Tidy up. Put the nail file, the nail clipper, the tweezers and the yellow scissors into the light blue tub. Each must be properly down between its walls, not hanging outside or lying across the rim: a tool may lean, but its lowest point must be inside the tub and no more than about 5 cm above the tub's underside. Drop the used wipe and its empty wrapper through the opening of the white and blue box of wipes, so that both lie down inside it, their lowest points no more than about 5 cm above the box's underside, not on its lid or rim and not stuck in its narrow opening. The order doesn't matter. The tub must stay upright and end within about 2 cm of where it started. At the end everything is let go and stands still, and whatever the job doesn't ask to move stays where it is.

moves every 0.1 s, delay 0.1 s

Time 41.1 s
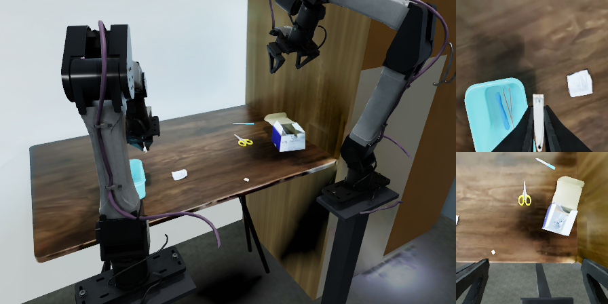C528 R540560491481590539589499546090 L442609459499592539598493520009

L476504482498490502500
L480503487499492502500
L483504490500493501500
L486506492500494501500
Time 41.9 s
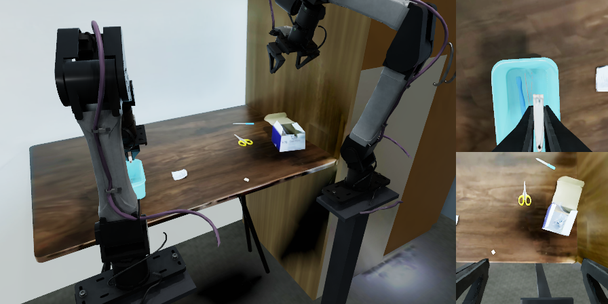C528 R540560491481590539589499546090 L433613451493593537595495531009

L490504495500495501500
L492502497500496501500
L493500498500497501500
L493500499500497501500
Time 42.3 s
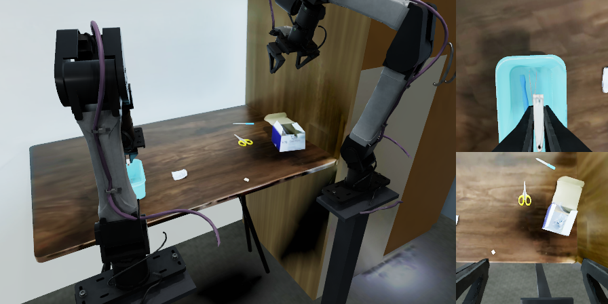C528 R540560491481590539589499546090 L432614451492593537594495533009

L494500498
L494500498
L495500498
L497500498
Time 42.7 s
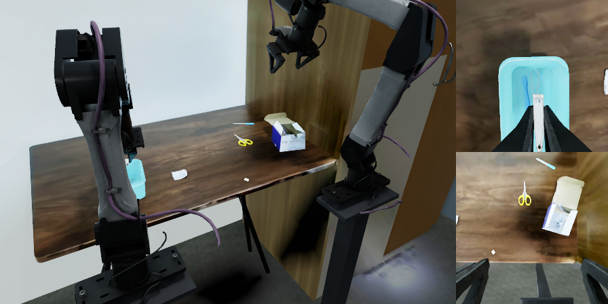C528 R540560491481590539589499546090 L431613451491592537594496534009

hold
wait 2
L500506498
L500513498498500499500
L500518498
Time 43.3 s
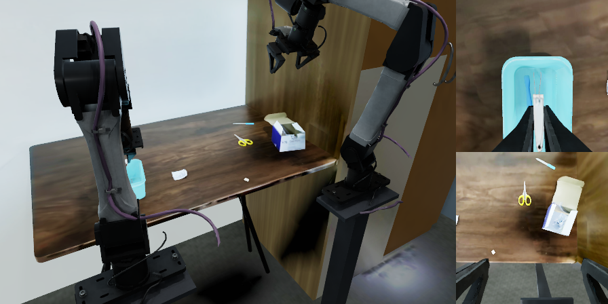C528 R540560491481590539589499546090 L431614450490593537593496536009

L499520500
L500524501
L500528501
L500528503
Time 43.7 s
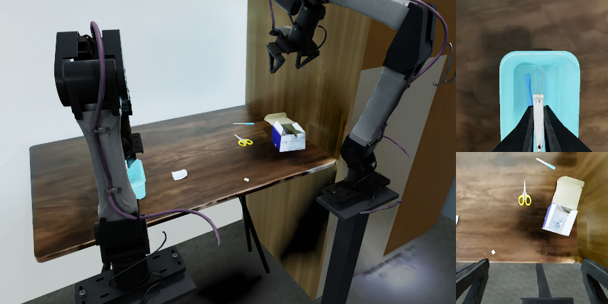C528 R540560491481590539589499546090 L430619449490593536593496536009

L500525504
L500518504
L500516504501500500500
L500516503
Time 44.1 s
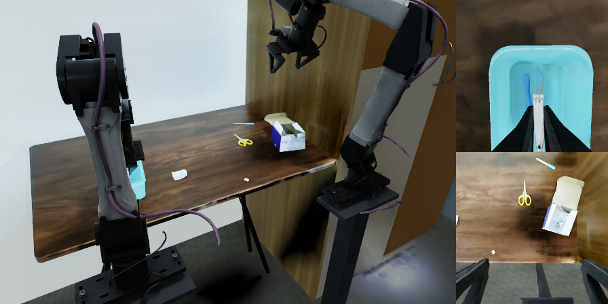C528 R540560491481590539589499546090 L430623450490593536593496536009

L500518502
L500518502
L500517502
L501515501
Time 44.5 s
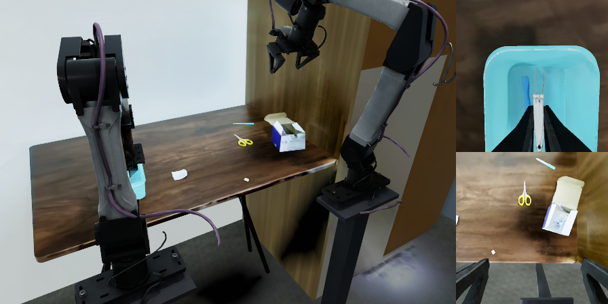C528 R540560491481590539589499546090 L430626450490592538593496536009

L501514500
L501513500499500500514
L501512500498500500513
L501511499498501500509
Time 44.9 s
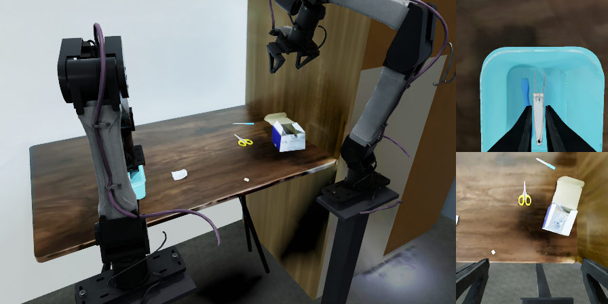C528 R540560491481590539589499546090 L430627450489592538593496536021

L502511499
L502510499
L502511498
L502509498
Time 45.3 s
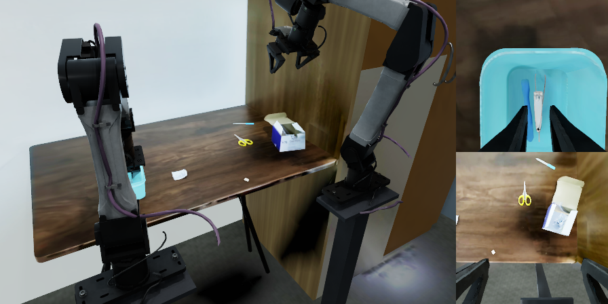C528 R540560491481590539589499546090 L430627451489592538593496537021

L502506498
L502502500
hold
hold
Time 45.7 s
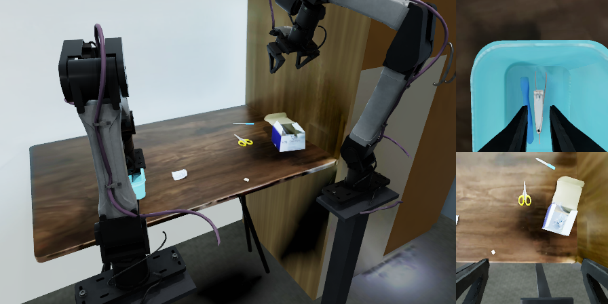C528 R540560491481590539589499546090 L430629450489592537593496537021

L500487500
L500474500
L498453496500499500508
L496432495503498500508
L492420488504497501515
L489422478502496500511
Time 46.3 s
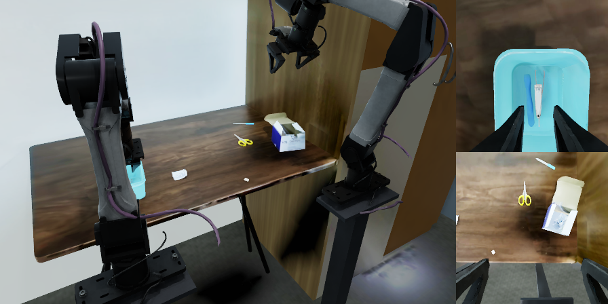C528 R540560491481590539589499546090 L429614450488591539593496537034

L488429467499495500518
L489434462497496499513
L490436458497496499519
L489435457498496499513
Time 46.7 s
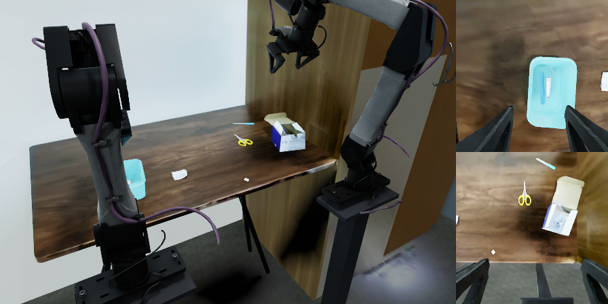C528 R540560491481590539589499546090 L423593443484590540590497543057

L489436455498496499518
L490437453499497498512
L491441451499498498516
L491445448499499498511
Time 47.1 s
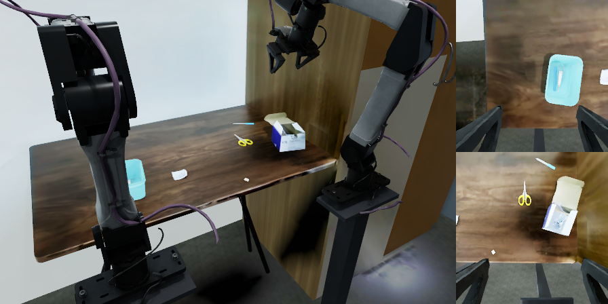C528 R540560491481590539589499546090 L417575433480590540588498548077

L497461457499501497510
L503476468499502497505
L509489479499504497500
L509491485500503497500
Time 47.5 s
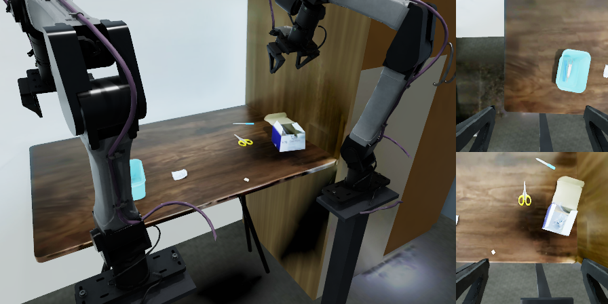C528 R540560491481590539589499546090 L412565422481591537586498550089

L505487487
L503485488
L502483489503501501500
L504485492503501501500
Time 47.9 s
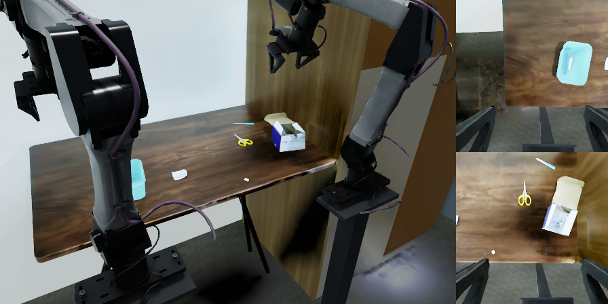C528 R540560491481590539589499546090 L412565419482592536587497550089

L505486494504501501500
L506487495504501501500
L505487496504501500500
L505488496503501500500
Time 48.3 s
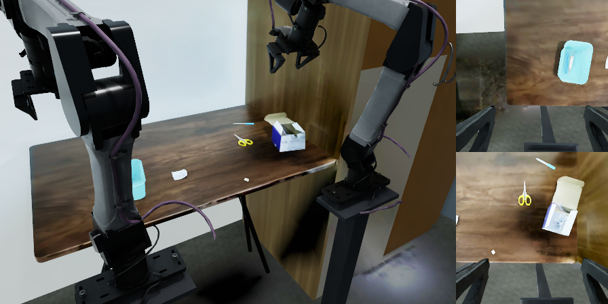C528 R540560491481590539589499546090 L412564418482591536587498549089

L505489497503501500500
L505490497503500501500
L504493498
L502497499
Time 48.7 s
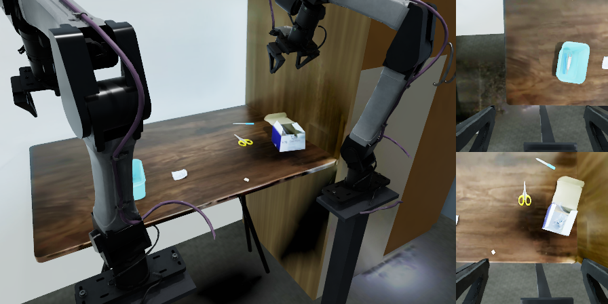C528 R540560491481590539589499546090 L413562417482590538587497549089

hold
hold
hold
hold
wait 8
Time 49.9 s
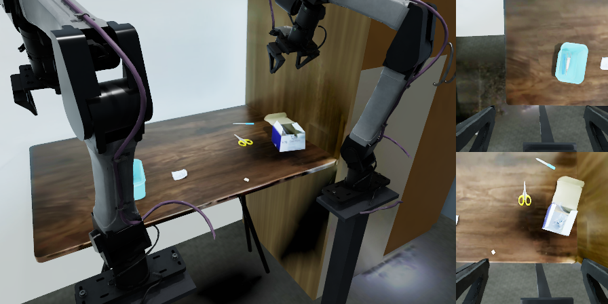C528 R540560490481590539589499546090 L413561417481590539587497549089

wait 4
R492505491499498499500
R483510482498496497500
R478520476497494495490
R478529476495494493491
R481534480495496492495
R481535482496496493492
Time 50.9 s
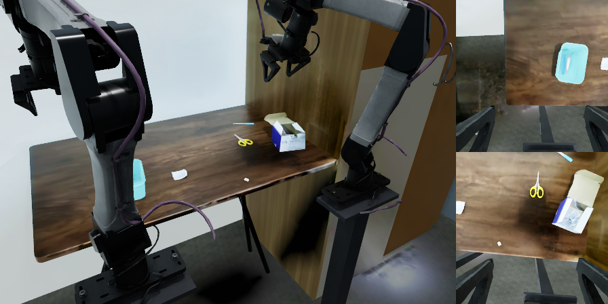C528 R532567481482593532583497556081 L413561417481590539587497549089

R481536483496495493492
R481536483496494494495
R486526490498496495500
R486527489498495496491
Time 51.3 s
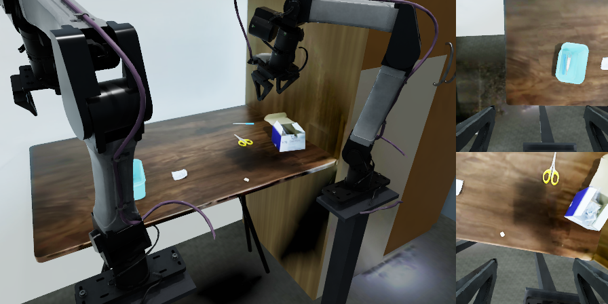C528 R526578475487596526578494563073 L413561417481590539587497549089

R485530488497494496491
R483538483495491494495
R486530487496493495500
R486530487495492496491
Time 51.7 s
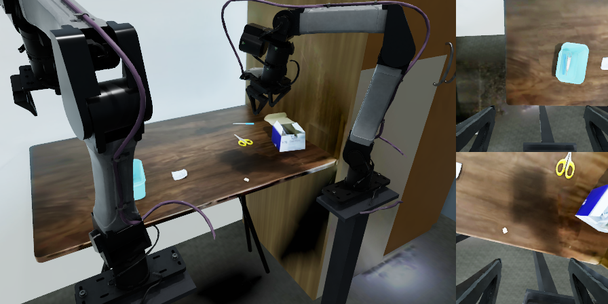C528 R523586471490597522573492568065 L413561417481590539587497549089

R485531485495491497491
R484539481493489495495
R488532484494491495500
R488533485494491496492
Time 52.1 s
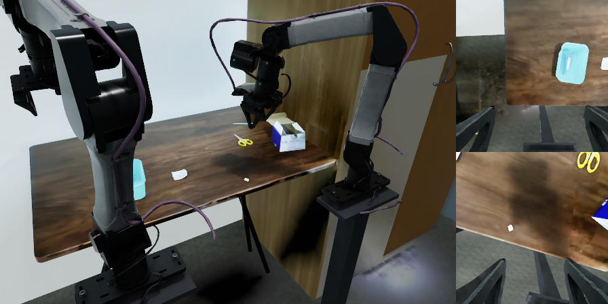C528 R518596467493598517568492573056 L413561417481590539587497549089

R487534485494490497492
R486541482493488496500
R490533485494491496500
R491533487495491497494
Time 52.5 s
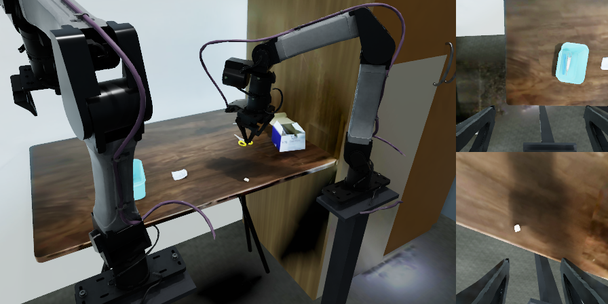C528 R515606463495599512561493579049 L413561417481590539587497549089

R492531489495492499494
R493534489495492498500
R495532489495492497500
R495524490496493498500
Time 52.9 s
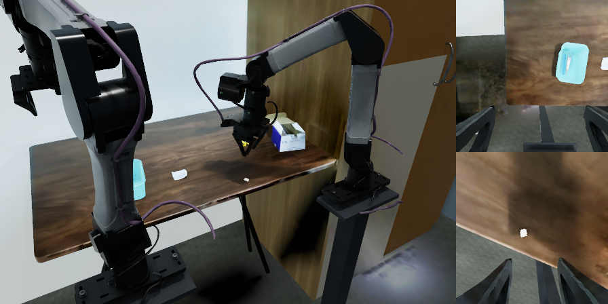C528 R512617461497600507555496583044 L413561417481590539587497549089

R497520491497495499500
R500518493497496499500
R503518494497497498500
R503517494498497497500
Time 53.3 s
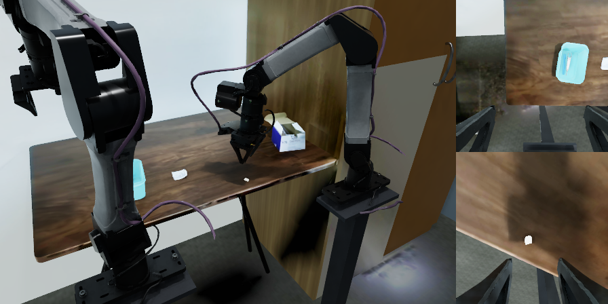C528 R511620460496600506553497585044 L413561417481590539587497549089

R503516495498498497500
R504515495498498497500
R505516494498498497500
R506513494498498497500
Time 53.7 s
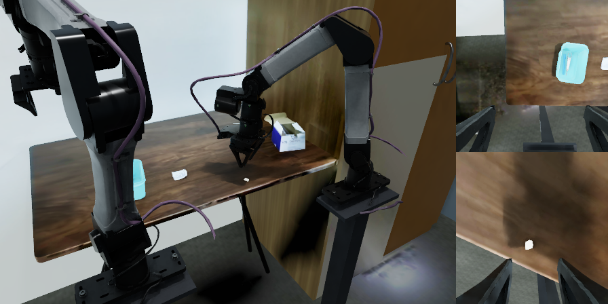C528 R510624460496600506553497585044 L413561417481590539587497549089

R505510494498498497500
R505508495498498497500
R505507494498498497500
R506507494498498497500
